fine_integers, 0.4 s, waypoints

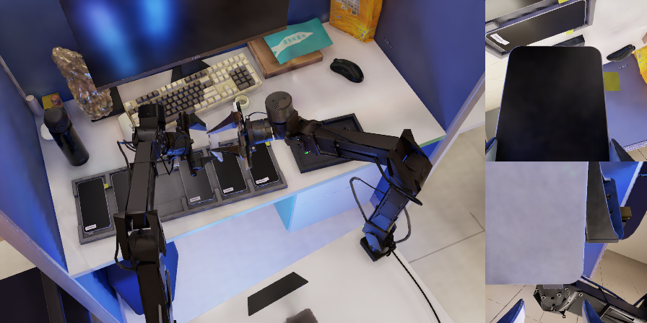R 358 -4 270, 35 92 -16, -90 29 -32, 41. L 407 -21 181, -6 -83 -55, 90 -28 34, 76. Camera -226 225 1209, 45 -24 -86, -48 -88 -1
35798,-449,27026,-12357,12684,6412,4056,40722,-2149,18145,19147,11582,-6955,7585

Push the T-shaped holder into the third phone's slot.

35795,-386,27187,-12357,12634,6405,3556,40648,-2155,18071,19184,11622,-6973,6186
